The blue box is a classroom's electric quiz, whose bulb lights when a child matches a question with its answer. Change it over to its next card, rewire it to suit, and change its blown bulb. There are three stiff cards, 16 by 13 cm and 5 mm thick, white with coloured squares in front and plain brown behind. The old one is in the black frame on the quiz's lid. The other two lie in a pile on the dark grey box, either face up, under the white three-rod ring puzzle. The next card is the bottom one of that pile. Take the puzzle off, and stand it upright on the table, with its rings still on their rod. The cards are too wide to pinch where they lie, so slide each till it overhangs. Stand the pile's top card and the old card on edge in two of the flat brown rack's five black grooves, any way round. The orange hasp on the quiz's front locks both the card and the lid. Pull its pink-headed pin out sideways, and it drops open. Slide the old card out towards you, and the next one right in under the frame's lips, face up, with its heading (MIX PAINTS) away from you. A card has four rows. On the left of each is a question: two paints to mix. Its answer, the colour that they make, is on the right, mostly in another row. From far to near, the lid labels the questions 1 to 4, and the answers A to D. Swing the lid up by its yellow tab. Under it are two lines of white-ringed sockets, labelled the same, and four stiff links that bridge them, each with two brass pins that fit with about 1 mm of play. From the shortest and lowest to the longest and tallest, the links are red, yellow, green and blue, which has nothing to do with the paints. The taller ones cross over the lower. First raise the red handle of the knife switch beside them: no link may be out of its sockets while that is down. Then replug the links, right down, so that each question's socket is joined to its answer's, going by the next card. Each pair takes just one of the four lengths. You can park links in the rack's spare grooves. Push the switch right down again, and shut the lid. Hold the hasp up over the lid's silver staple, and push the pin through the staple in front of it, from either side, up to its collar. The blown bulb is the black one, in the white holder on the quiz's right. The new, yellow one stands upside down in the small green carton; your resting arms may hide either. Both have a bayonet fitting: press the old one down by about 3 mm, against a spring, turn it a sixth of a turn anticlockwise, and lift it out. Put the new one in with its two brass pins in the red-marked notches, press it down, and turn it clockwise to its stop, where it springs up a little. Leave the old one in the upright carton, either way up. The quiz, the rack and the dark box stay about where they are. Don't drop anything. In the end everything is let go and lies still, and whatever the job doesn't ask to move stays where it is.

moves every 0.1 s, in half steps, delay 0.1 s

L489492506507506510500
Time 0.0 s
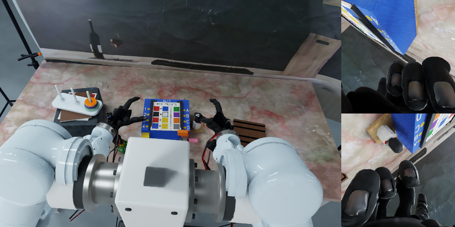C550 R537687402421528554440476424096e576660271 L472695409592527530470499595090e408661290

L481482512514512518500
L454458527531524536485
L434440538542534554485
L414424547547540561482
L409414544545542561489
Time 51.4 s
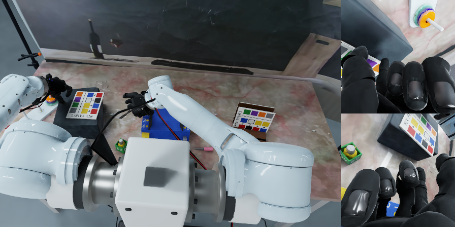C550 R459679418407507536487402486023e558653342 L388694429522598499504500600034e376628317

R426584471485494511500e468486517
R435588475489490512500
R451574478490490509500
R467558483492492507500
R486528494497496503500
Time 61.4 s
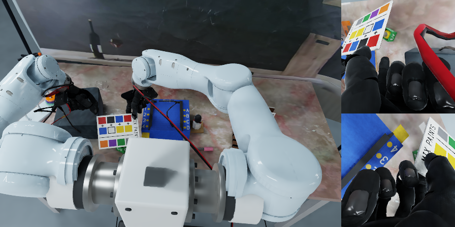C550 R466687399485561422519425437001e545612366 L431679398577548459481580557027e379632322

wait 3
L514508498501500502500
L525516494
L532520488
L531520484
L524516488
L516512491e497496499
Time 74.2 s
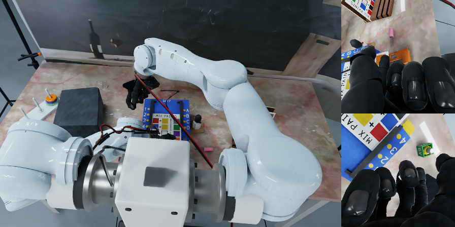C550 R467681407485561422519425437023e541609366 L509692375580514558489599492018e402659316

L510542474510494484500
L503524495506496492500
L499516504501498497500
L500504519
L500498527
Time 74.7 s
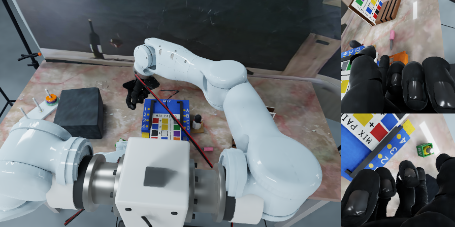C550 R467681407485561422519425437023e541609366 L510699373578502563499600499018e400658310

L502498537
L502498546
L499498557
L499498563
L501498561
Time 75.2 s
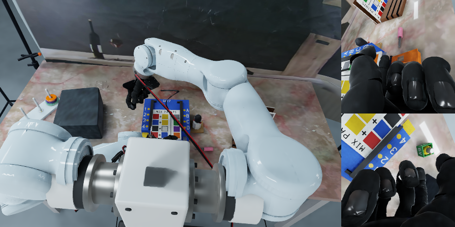C550 R467681407485561422519425437023e541609366 L511699383578501563499600499018e403659314

L501496554
L502498537
L500498527
L500500513
L500498506
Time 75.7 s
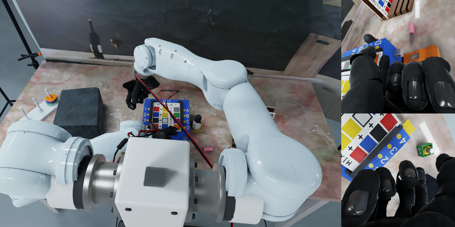C550 R467681407485561422519425437023e541609366 L511699392578501563499600499018e405660319

hold
hold
R506492500503488501500 L500492479
R513484500506474504500 L499484456
R521474506511462509505 L463478438524512503500
R527470506514454510505 L430474432547524508500
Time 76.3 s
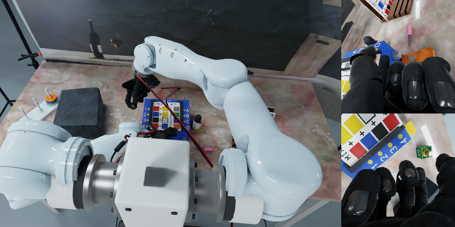C550 R469679406494563423529427438024e542608367 L510696388578498562499600504018e402657317

R527472504515450514506 L396486437552542525500
R525476500514450518500 L385488444552554538500
R528482497515452520505 L383492468549558549500
R528488495516454522500 L393496480543560555500
R526496490517456526506 L404496495538560559500
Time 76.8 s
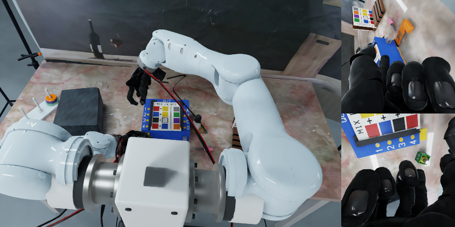C550 R476674407516574434564442450031e550605367 L485692376597504522485585551018e377631314

R527502487517456528505 L411496504534558560500
R527512481520458529506 L420496511533558563500
R524520477521460531505e570538484 L425498516533558563500
R522528470523464532507e576548475 L432496524533556563505
R514534466526468534505 L433498528533554563505
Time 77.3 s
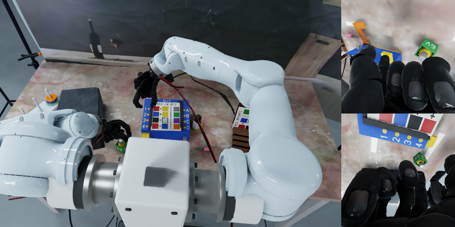C550 R483676405516589458591470471040e565609365 L464692378580557480483554583019e371614317

R513542462531472532506 L437496533534550565500
R508546460535476531500 L440498534532548567500
R501550458540480527500e569530459 L447496538533542569500
R496552455545484521500e560524458 L450498541533538571500
R495556453548488512500 L455498542530528574500
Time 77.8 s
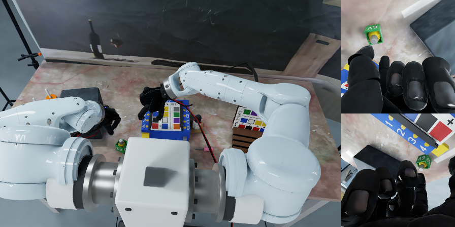C550 R485687399498600495599501486046e583620356 L446692388519597482499518598022e373615322

R491554452549490507500 L457500543529520577500e538568547
R485548454549492503500 L474500531520512556500e535560537
R482546457549494497500 L484506516512504538500
R478542459548496493500 L492506507506500519500
R477540461547496489500 L499506498
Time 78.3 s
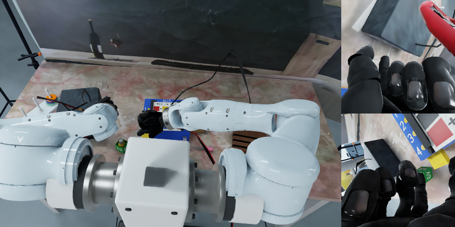C550 R483698393496591542600507495046e590626349 L437691397467594503507500600022e380626331

R476532466539496490500 L499502498
R479526469529498491500
R489514480513500496500
R494508483
R498502494
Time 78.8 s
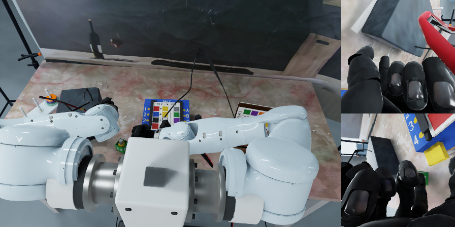C550 R479704388502576565600500497046e586632348 L437692397466594502507500600022e380627331

R499502496
R499502496
R499502496
R499502496
R499502496
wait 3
R501512508
R500524519
R503534528
R502536531
R504528524
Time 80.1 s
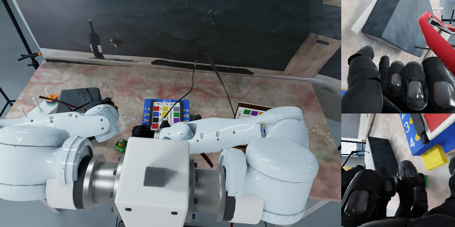C550 R479709391501577564600501498046e584633349 L437692396466594502507500600022e380627331

R503520516
R502510508
R501504502
hold
hold
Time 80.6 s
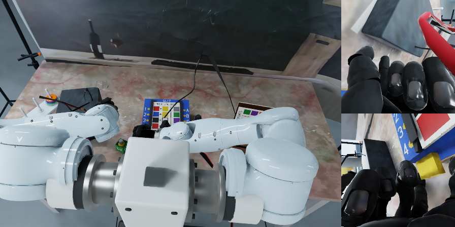C550 R479712394501577564600501497046e582634349 L437692396466594502507500600022e380627331

hold
R501500502500500500471
R501500502500500500471
R500500500500500500488
R501498502502500499494
R501498502502500499494
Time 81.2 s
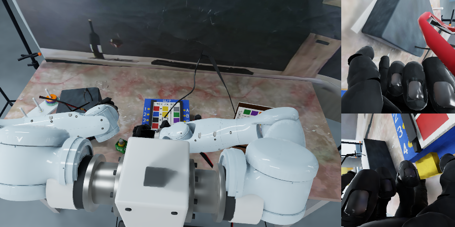C550 R479712394501577564600500497029e582634349 L437692396466594502507500600022e380627331

R501498502500500500494
R501498502500500500504
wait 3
R501480508
R500460515
R501432529504500501500
R502418539
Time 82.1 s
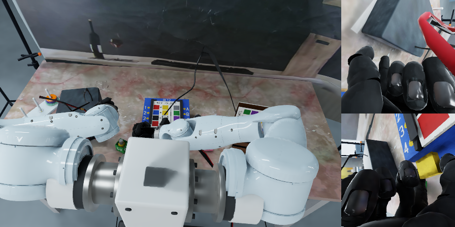C550 R479709395502577564600500498029e583633350 L437692396466594503507500600022e380627331

R501414550
R502416558506500500500
R503420566506500500500
R502422573507502502500
R503428581507502502500e495478512
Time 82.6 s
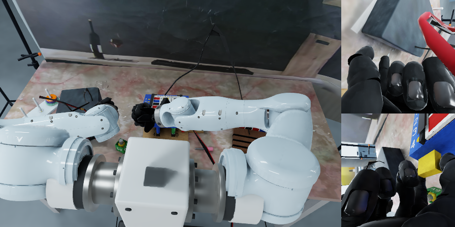C550 R479690406501576565600500499028e585623353 L437692396466594503507500600022e380627331

R504436585506502500500
R504444591506502500500
R504452591506502500500
R505462593506502500500
R505470595
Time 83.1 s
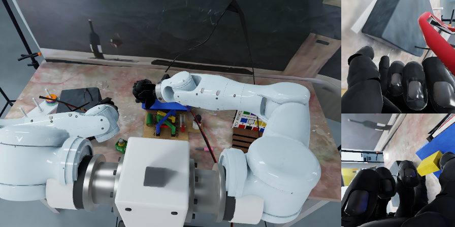C550 R479678423500574568600501499026e582618357 L437692396466594503507500600022e380627331

R506478597
R507484599504504499500
R508494590504504499500
R507498580504502501500
R507502567
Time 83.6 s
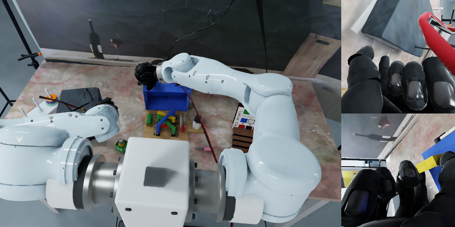C550 R479674447500572569600501499024e570616363 L437692396466594503507500600022e380627331

R508504556
R507504548504502499500
R506504544
R507500527
R507496515
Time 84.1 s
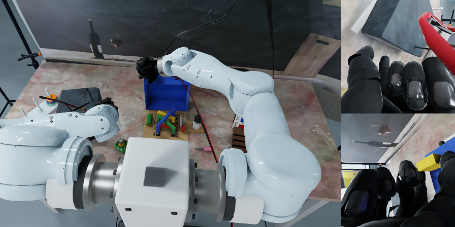C550 R480676457500571570600500499023e560616365 L437692396466594503507500600022e380627331

R504496507
R504496507
R504494507
R504494507
R504496507
R504496507
R504494507
R504494507
R504494507
R504494507
R504496507
R504496507502502499530
R504496505502502499530
R501498502500500500514
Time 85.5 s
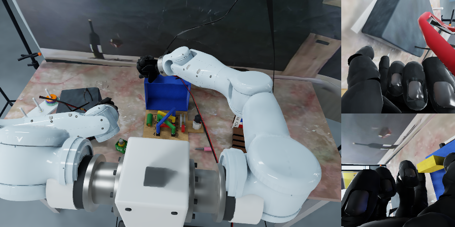C550 R480676459501571571600500498039e559616365 L437692396466594503507500600022e380627331

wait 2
R497500497
R497500497
R497500497
R497500497
R496484482
R498468467
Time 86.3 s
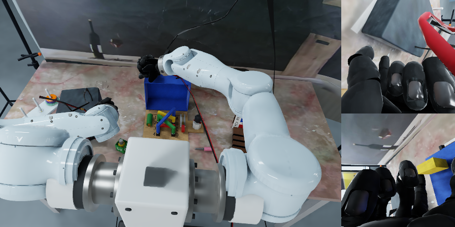C550 R481675459502571571600500498046e561616365 L437692396466594503507500600022e380627331

R508464445490502501500
R515472428478502503500
R541498411465504507492
R567520403455506510492
R588546409461508510490
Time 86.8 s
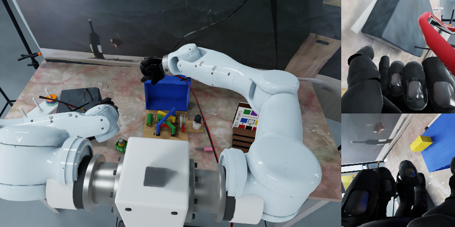C550 R485670445501580559600502495045e574613362 L437692396466594503507500600022e380627331

R589556412472506511494
R588572413482502508493
R585582418488500508500
R574598417492496502500
R568608419495494497500
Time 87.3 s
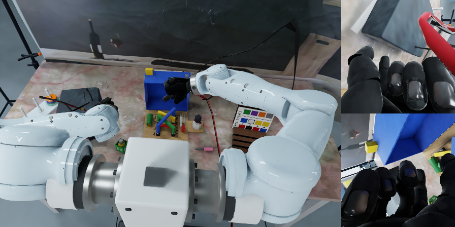C550 R510685424496591541599509489029e595618348 L437692396466594503507500600022e380627331

R550612419496490493500
R540618422494488487500
R522592438494490489500
R516568457495494491500e498526488
R505534477497496497500e498518492
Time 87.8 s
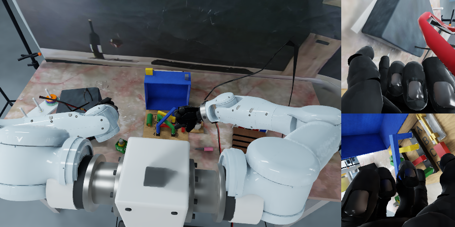C550 R521709409500592539600501497029e600623341 L437692396466594503507500600022e380627331

R498514488
R497500497
R497500497
R497502497
R497502497
R499502496
R499502496
R499502496
R499502496
R499502496
R499502496
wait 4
R500516506
R500532513
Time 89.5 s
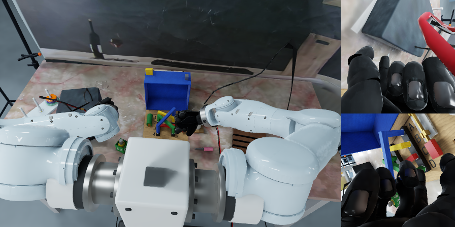C550 R521713407500593538600501498029e599625340 L437692396466594503507500600022e380627331

R503544516
R506548517
R504536513
R501524510
R500512506
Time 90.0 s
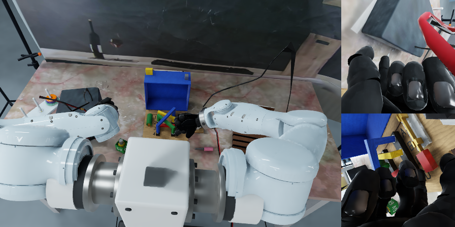C550 R521721410500593537600501498029e595629343 L437692396466594503507500600022e380627331

R499506504
R499504503
R499504503
R501504502
R501504502501502497480
R499504503501502497480
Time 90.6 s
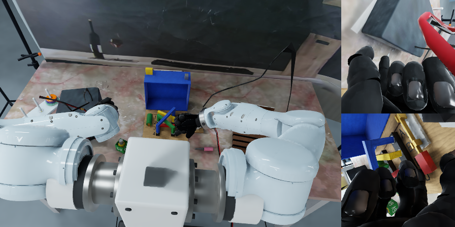C550 R521722410500593537600501498022e594630343 L437692396466594503507500600022e380627331

R497502499499500498494
hold
hold
hold
hold
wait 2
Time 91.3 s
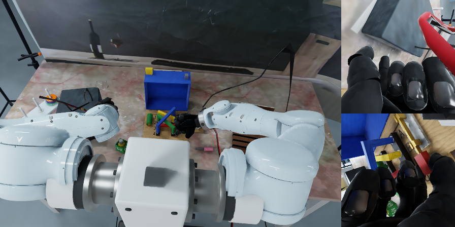C550 R521723410501593537600500497011e594630344 L437692396466594503507500600022e380627331

hold
R501484502496500499500
R501468504492500501500
R500452513488500502500
R502444518486500502500
R501442529485500500500
R501444535485500500500
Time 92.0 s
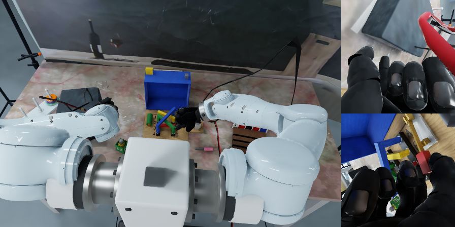C550 R521714412501596527600500497010e593626346 L437692396466594503507500600022e380627331

R502448546486500502500
R503450554486502502500
R504458558488502502500
R503466560492502501500
R505478549494502500500
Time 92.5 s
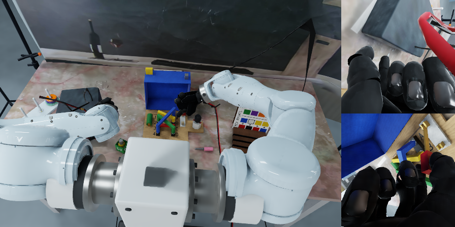C550 R521704420500599512600500498008e586622353 L437692396466594503507500600022e380627331

R503486537494502500500
R505494522
R504496513
R504500505
R503500503
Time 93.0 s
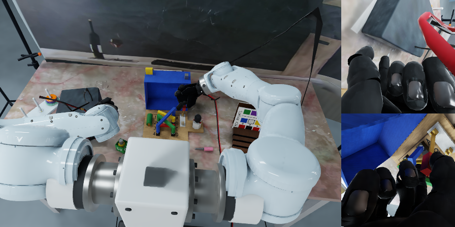C550 R521702426500600508600500498008e578621358 L437692396466594503507500600022e380627331

R503500503
R503500503
R503500503
R503500503
R503500503
R503500503
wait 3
R503500501502502499523
R503500501500502500523
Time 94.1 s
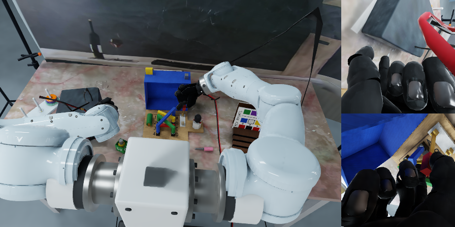C550 R521702426500600509600500497011e578621358 L437692396466594503507500600022e380627331

R499498498499500503511
R495498497
R493498498
R492498496
R492498496
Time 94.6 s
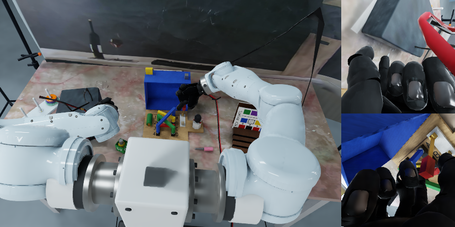C550 R522702427501600509600500497025e580621357 L437692396466594503507500600022e380627331

R494498496
R494498496
R494478494
R494460494
R487442494499506504500
R482440491499514509500
R452462475487534517500
R426484465476552524500
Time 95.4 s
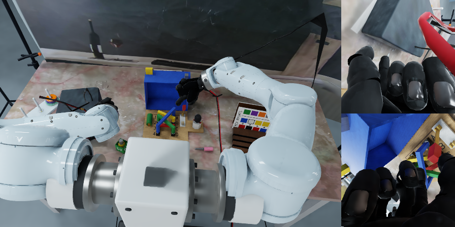C550 R520692426498600507599503486025e586619355 L437692396466594503507500600022e380627331

R409526452462556520500
R407552454456558514500
R430546472464540505500
R457530484475522500500
R484510501489512499500
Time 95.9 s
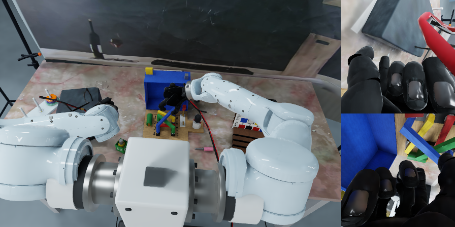C550 R503699419486597482582502443025e586630349 L437692396466594503507500600022e380627331

R491502499
R494498496
R494498496
R495498497
R495498497
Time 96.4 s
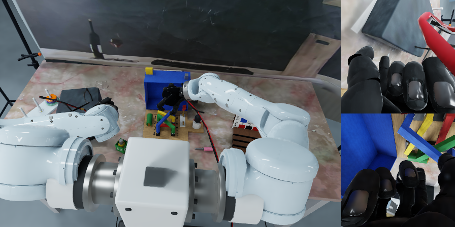C550 R502700419486597480580499440025e584632350 L437692396466594503507500600022e380627331

R495498497
R497498497
R497498497
R495498497
R495498497
R495498497
R497498497
R497498497
R494514496
R492530494
R493544492
R493546492501498502500
R496536493
R496524493
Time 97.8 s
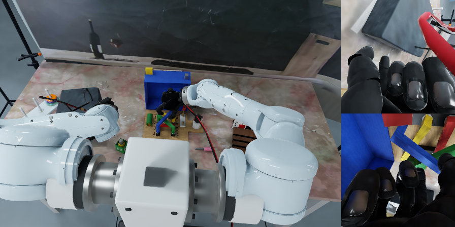C550 R501708419485597481580501440025e582634349 L437692396466594503507500600022e380627331

R496510495498500501494
R497504497498500501494
R497502497
R497502497
R497502497
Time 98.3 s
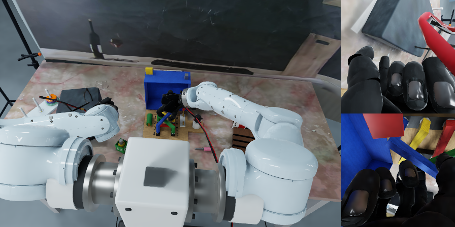C550 R501710418485597480580501440022e581635349 L437692396466594503507500600022e380627331

R497502497
R496502495500498500486
R496502495500498500486
R497500497
R497500497
R497500497
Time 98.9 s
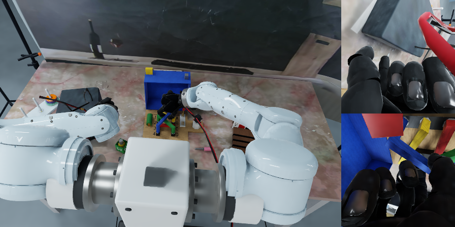C550 R500710418485597480580501440008e581635349 L437692396466594503507500600022e380627331

R497500497
R497500497
R497500497
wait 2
R499492498
R499484498
R499474498
R499468503
R499460504
R500456506
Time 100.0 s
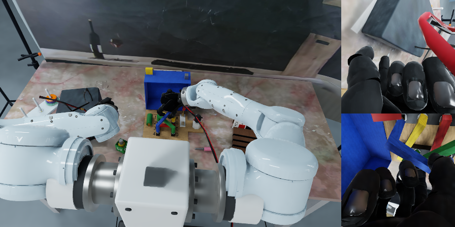C550 R500706417485597479581500441008e583634349 L437692396466594503507500600022e380627331

R502470508
R505486509
R506496506
R506496506
R507496508
R506496506
R506496506
R506496506
R504496507
R504494507
R504496507
R504496507
